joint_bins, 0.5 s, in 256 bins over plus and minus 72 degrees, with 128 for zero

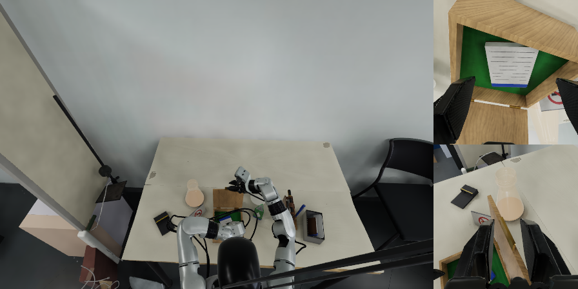R joints -95 -38 36 39 40 53 60, 400 1 248, 31 82 -48, 91 -41 -11, 24. L joints -108 32 -95 -22 10 30 -76, 265 2 99, 38 15 -91, -33 94 2, 78. Camera -116 59 1077, 68 0 -73, -1 -100 -1

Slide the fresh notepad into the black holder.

128 128 128 129 128 128 128 75 128 128 128 128 128 128 128 239
